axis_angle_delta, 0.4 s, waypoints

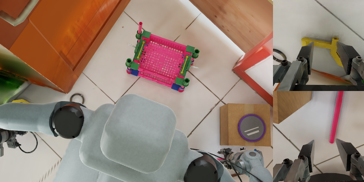R 97 -394 133, -2 21 -98, -81 -58 -10, 37. L -112 537 89, 33 -17 -93, -24 94 -25, 37. Camera 1 -3 1792, 15 6 -99, 37 -93 0

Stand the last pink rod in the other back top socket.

right position: -1.5 -2.3 -5.8; rotation: 0.05 0.65 -0.76 11.5; gripper: 3.7
left position: 3.1 1.6 -0.9; rotation: 0.62 0.76 -0.20 16.1; gripper: 3.7
